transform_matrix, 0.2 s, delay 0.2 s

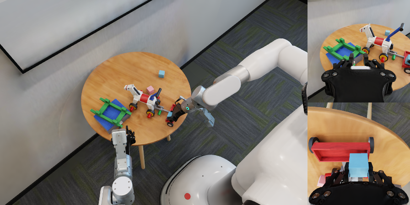R 411 13 69, 38 20 -90, -45 89 1, 28. L 448 247 180, 79 -52 -34, -55 -83 -1, 20. Camera 134 358 932, 38 -33 -86, -64 -77 0
right matrix: -0.808 -0.451 0.379 0.411 -0.406 0.892 0.197 0.013 -0.427 0.006 -0.904 0.069; gripper: 0.028
left matrix: 0.281 -0.551 0.786 0.448 -0.192 -0.834 -0.517 0.247 0.940 -0.006 -0.340 0.180; gripper: 0.020

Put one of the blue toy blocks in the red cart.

right matrix: -0.808 -0.451 0.379 0.410 -0.405 0.893 0.197 0.012 -0.427 0.006 -0.904 0.058; gripper: 0.000
left matrix: 0.281 -0.550 0.786 0.448 -0.192 -0.835 -0.515 0.247 0.940 -0.006 -0.340 0.180; gripper: 0.021
